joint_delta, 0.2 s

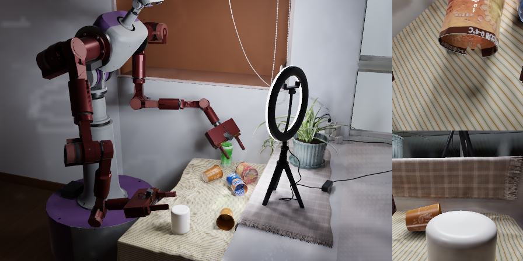R joints -28 65 130 58 -60 -119 -20, 399 -331 132, 97 10 21, 11 -99 0, 92. L joints 49 98 75 91 -19 -56 -114, 503 260 115, 64 -22 -74, -58 -77 -28, 92. Camera 1000 -1676 957, -32 88 -34, 94 34 0

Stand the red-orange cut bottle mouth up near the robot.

R498501499496501501498500 L429485487446467413571499
